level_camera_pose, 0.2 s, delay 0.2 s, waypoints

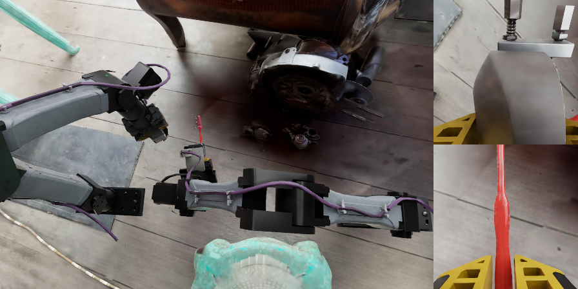R -167 749 136, -2 73 68, 100 -3 6, 13. L -300 661 221, -4 100 -6, 86 6 50, 43. Camera 844, -15 96 24, 99 16 0
R458687284498573568600497506013 L425665305496600494586506550043

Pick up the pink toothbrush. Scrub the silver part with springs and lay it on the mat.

R452697290494583556599498513000 L407668308499600499588501548000
